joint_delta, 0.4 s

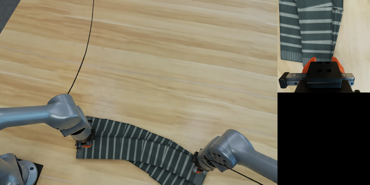R joints 53 103 -57 44 0 -23, 162 -193 48, 0 0 -100, 97 -24 0, 38. L joints -49 101 -55 44 1 29, 169 210 45, 0 0 -100, 98 19 0, 38. Camera 28 -7 918, 38 8 -92, 20 -98 0

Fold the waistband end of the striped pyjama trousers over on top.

R489508513478501490499 L505511507484502505499
